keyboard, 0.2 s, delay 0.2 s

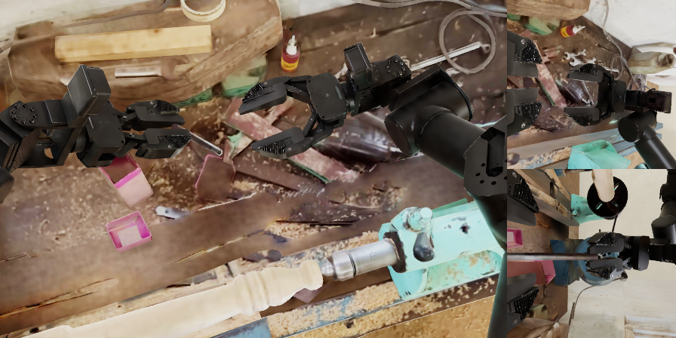R -9 861 377, -95 8 -31, -31 -1 95, 57. L -116 806 354, 76 57 31, 40 -3 -92, 13. Camera 1121, 0 94 33, 100 0 0

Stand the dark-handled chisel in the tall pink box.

R> d9 r1 w3 z25 L> a44 r8 k4 q6 j7 x13
